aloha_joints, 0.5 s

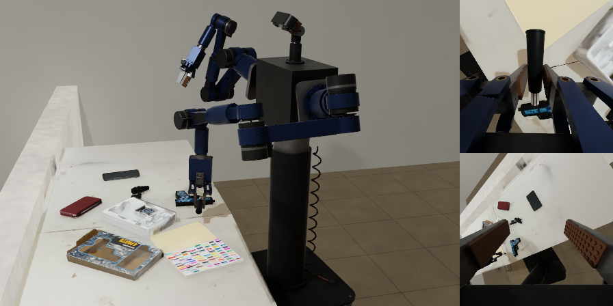R joints 97 -61 -153 -69 -146 -98, 252 -509 384, 55 8 -83, -51 -75 -41, 75. L joints 0 82 -73 89 -72 34, 352 46 63, 4 -1 -100, 92 -39 4, 22. Torso joints 60. Base. Head -8 55. Camera 848 1596 853, -35 -87 -34, -93 37 0
[-0.001, 1.423, -1.270, 1.549, -1.256, 0.597, 0.29, 1.688, -1.073, -2.677, -1.201, -2.546, -1.719, 1.00, 0.060, 0.000, 0.000, 0.000, -0.137, 0.958]

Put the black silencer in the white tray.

[-0.013, 1.454, -0.940, 1.491, -1.185, 1.282, 0.12, 1.688, -1.073, -2.677, -1.201, -2.546, -1.719, 1.00, 0.060, 0.000, 0.000, 0.000, -0.137, 0.956]
